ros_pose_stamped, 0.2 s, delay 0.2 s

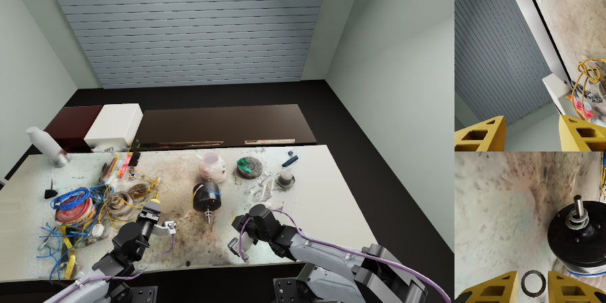R 210 -84 81, 44 63 -65, 33 56 76, 18. L 272 216 162, 97 -11 -21, -14 45 -88, 36. Camera -88 -46 847, 67 -2 -75, -5 -100 -1
right_pose: {position: {x: 0.2100, y: -0.0842, z: 0.0805}, orientation: {x: 0.252, y: 0.872, z: 0.398, w: 0.136}}
right_gripper: {position: 0.0176}
left_pose: {position: {x: 0.2718, y: 0.2163, z: 0.1622}, orientation: {x: -0.376, y: 0.681, z: -0.362, w: 0.513}}
left_gripper: {position: 0.0361}

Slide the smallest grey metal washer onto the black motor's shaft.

right_pose: {position: {x: 0.2016, y: -0.0005, z: 0.1097}, orientation: {x: 0.111, y: 0.822, z: 0.444, w: 0.340}}
right_gripper: {position: 0.0139}
left_gripper: {position: 0.0368}
